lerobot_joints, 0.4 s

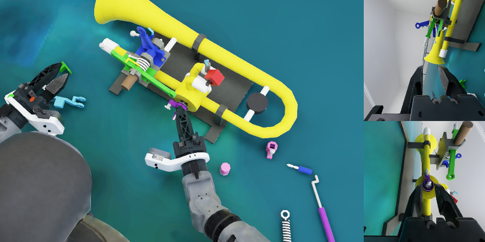R joints -43 -43 82 5 -26 22 -40, 329 -33 72, 81 59 1, -2 1 100, 22. L joints 8 78 -27 -23 15 8 37, 290 198 139, 96 -28 0, -6 -20 -98, 29. Camera 6 -175 949, 33 14 -93, 40 -92 0
{"right_j1.pos": -43.3, "right_j2.pos": -42.7, "right_j3.pos": 81.6, "right_j4.pos": 4.7, "right_j5.pos": -26.2, "right_j6.pos": 22.2, "right_j7.pos": -40.4, "right_grip.pos": 27, "left_j1.pos": 7.6, "left_j2.pos": 78.0, "left_j3.pos": -27.2, "left_j4.pos": -23.4, "left_j5.pos": 14.8, "left_j6.pos": 7.7, "left_j7.pos": 36.8, "left_grip.pos": 36}

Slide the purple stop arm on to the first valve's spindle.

{"right_j1.pos": -42.5, "right_j2.pos": -41.1, "right_j3.pos": 80.4, "right_j4.pos": 8.1, "right_j5.pos": -24.7, "right_j6.pos": 18.7, "right_j7.pos": -43.6, "right_grip.pos": 5, "left_j1.pos": 7.6, "left_j2.pos": 78.0, "left_j3.pos": -27.2, "left_j4.pos": -23.4, "left_j5.pos": 14.8, "left_j6.pos": 7.7, "left_j7.pos": 36.8, "left_grip.pos": 36}
